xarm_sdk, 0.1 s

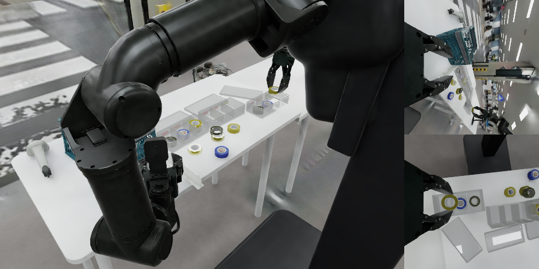R 369 -438 91, 3 18 -98, 99 -17 0, 54. L 253 311 174, 79 -55 -26, -57 -82 1, 61. Camera -291 667 709, 59 -56 -58, -69 -72 0
right.set_servo_cartesian([369.4, -437.5, 91.1, -179.8, -10.5, 80.1])
right.set_gripper_position(468)
left.set_servo_cartesian([253.0, 311.4, 173.6, 177.9, -74.8, -32.8])
left.set_gripper_position(525)

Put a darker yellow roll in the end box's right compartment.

right.set_servo_cartesian([379.9, -476.9, 75.1, -179.8, -9.9, 79.6])
right.set_gripper_position(343)
left.set_servo_cartesian([253.2, 311.2, 173.5, 177.9, -74.7, -32.9])
left.set_gripper_position(522)
